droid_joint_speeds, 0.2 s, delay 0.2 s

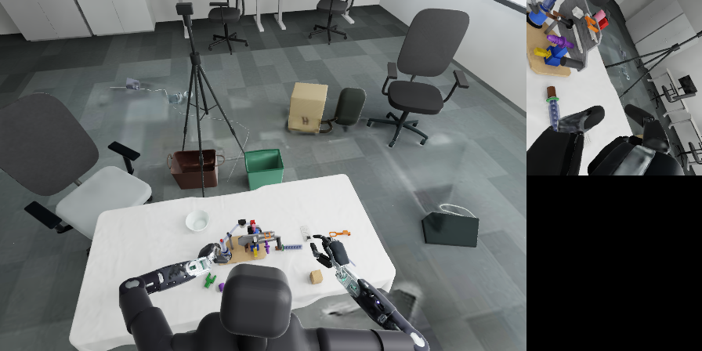R joints -2 -78 12 -117 -2 1 -29, 363 -249 239, 74 60 -30, 54 -28 79, 24, tips 17 18 127, 21 72 146, 6 38 86, -11 34 83, -29 33 81. L joints -60 43 -74 -87 53 37 35, 409 126 59, 29 -41 -86, 80 59 -1, 40, tips -35 4 128, -35 74 145, -11 34 84, 6 36 82, 22 39 80. Camera -67 -34 1186, 63 -3 -78, -5 -100 0

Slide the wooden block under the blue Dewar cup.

[0.00, 0.00, 0.00, 0.00, 0.00, 0.00, 0.00, 0.70, 0.000, 0.000, 0.000, 0.000, 0.000, 0.000, 0.000, 0.000, 0.000, 0.000, 0.000, 0.000, 0.000, 0.000, 0.000, -0.02, 0.04, 0.01, -0.05, 0.02, 0.03, 0.00, 1.00, 0.000, 0.000, 0.000, 0.000, 0.000, 0.000, 0.000, 0.000, 0.000, 0.000, 0.000, 0.000, 0.000, 0.000, 0.000]
